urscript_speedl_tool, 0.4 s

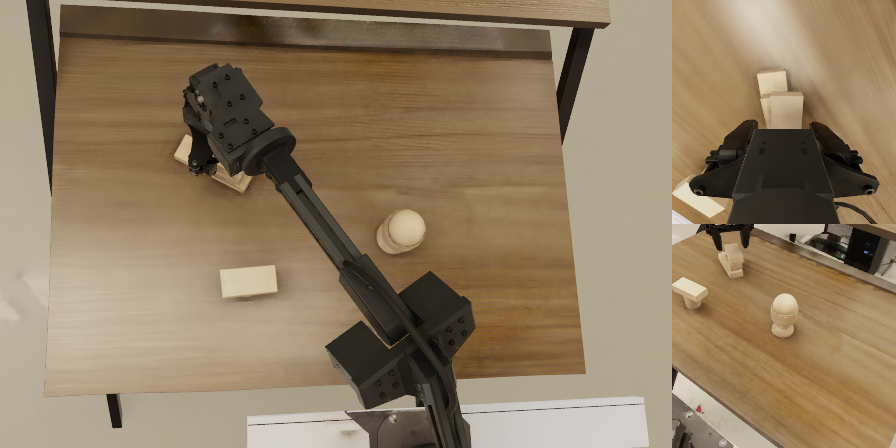R 7 716 229, 1 100 0, 53 0 85, 45. Camera 777, 18 96 20, 98 -19 0

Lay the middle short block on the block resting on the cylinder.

speedl(in_tool([-0.004, -0.001, 0.015, 0.01, -0.04, 0.03]), a=5)
rq_move(20)
